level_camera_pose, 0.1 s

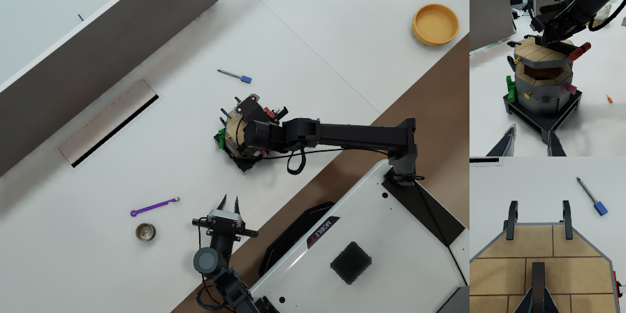R 24 988 309, -41 78 47, 76 0 65, 9. L -30 975 96, 19 21 96, 98 1 -19, 27. Camera 1200, -2 98 22, 100 2 0
R506747327459578547576500565009 L493744274519521596598501481027

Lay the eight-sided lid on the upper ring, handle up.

R505747326459576549577500564000 L493744274519521596598501481028
